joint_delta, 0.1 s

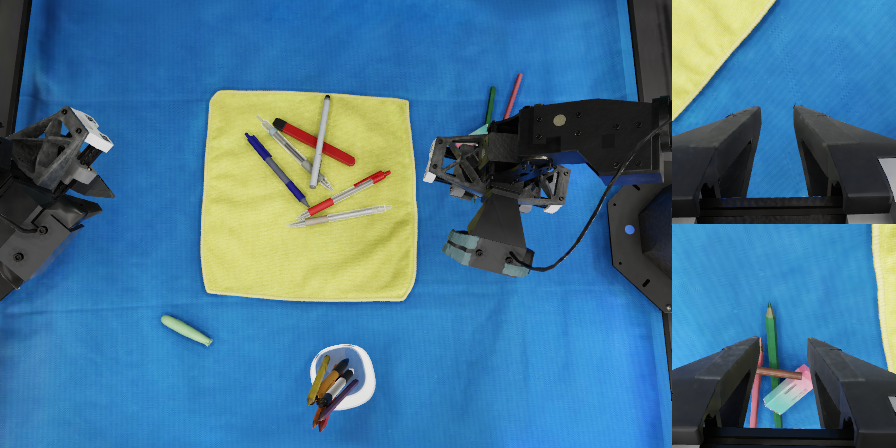R joints -6 -5 38 -2 56 -81, 42 -184 81, 3 2 -100, 24 97 2, 26. L joints 1 -42 52 -1 58 48, 3 252 167, 0 -37 -93, -68 68 -27, 17. Camera -162 4 791, 22 -1 -98, 1 -100 2

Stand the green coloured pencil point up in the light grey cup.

R500527541417451528501 L500500500500500500501
